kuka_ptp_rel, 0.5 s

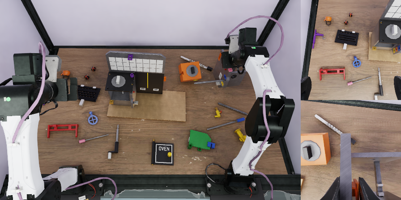R joints -4 107 98 -46 -6 -9, 486 -312 204, 58 6 -81, 12 -99 1, 17. L joints 2 67 101 -84 2 1, 236 311 365, 64 -1 -77, 1 -100 2, 96. Camera -178 25 979, 51 -1 -86, 0 -100 1

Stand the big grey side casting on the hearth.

R: PTP_REL {A1 20.78, A2 -3.85, A3 -0.25, A4 -6.54, A5 16.89, A6 21.69}
R: GRIP(0.0)
